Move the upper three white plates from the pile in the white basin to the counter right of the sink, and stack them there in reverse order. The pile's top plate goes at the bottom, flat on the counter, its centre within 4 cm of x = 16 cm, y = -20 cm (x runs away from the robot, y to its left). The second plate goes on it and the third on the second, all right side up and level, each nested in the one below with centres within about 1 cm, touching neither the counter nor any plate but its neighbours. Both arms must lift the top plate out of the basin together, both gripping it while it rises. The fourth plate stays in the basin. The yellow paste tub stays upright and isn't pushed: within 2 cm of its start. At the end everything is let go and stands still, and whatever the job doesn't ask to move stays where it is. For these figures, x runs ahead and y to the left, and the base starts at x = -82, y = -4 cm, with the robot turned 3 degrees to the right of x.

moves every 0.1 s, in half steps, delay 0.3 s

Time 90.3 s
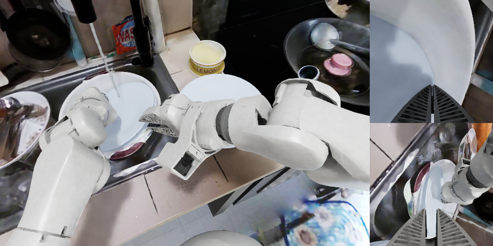C560 R473607313436565541438425524020e604570241 L433634351477564573450428547001e445555208 E500533

L505512493
L505512493
L505512493
L505512493
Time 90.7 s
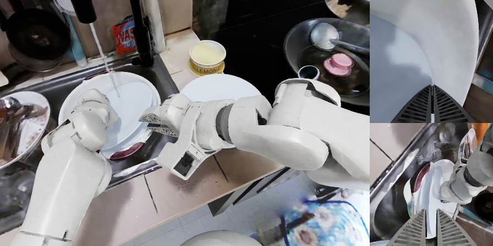C560 R473607313436565541438425524020e604570241 L433634350477563574450427547001e445555207 E500533

L505512493
L505512493
L505512493
R497504503498500499500 L505512493
R495506507497498501500 L505512493
R490510511 L505512493
R488514517497500503500 L505512493
R484514515 L505512493
R481516510 L505512493
R478516507 L505512493
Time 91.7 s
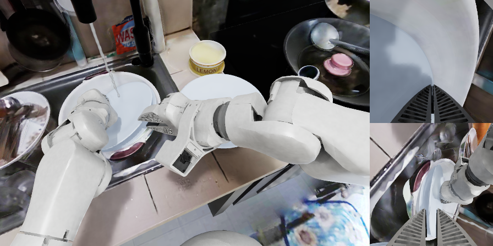C560 R472609315436565540438425524020e603570242 L433634350477563574450427547001e445555207 E500533

R478514507 L505512493
R480510510 L506502489
R480510510499500497500 L508490484
R482506508 L505464468
